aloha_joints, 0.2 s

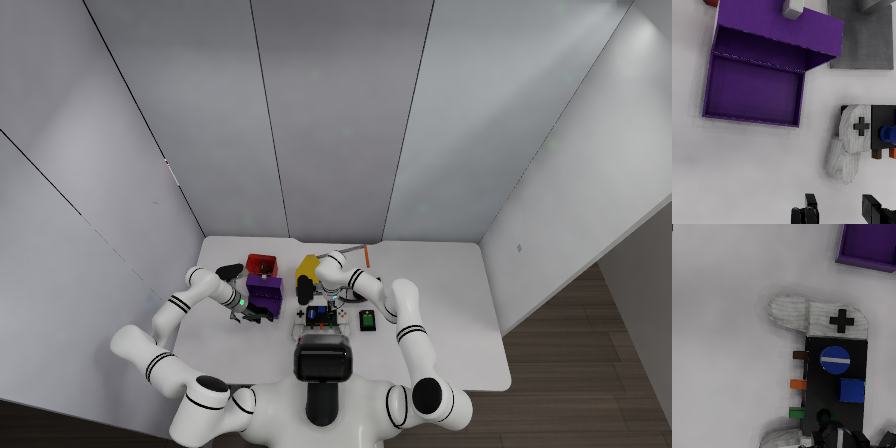R joints 82 111 -124 -45 -114 -85 139, 361 -22 121, 0 0 -100, 100 8 0, 27. L joints -32 -72 112 87 92 80 -207, 317 203 154, 1 -38 -93, 0 -93 38, 42. Camera -121 -16 1337, 57 -2 -82, -1 -100 1
[-0.564, -1.258, 1.958, 1.514, 1.611, 1.391, -3.614, 0.67, 1.431, 1.930, -2.165, -0.794, -1.982, -1.482, 2.429, 0.44]

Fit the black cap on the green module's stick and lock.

[-0.564, -1.258, 1.958, 1.514, 1.611, 1.391, -3.614, 0.68, 1.431, 1.944, -2.171, -0.771, -1.988, -1.465, 2.419, 0.33]
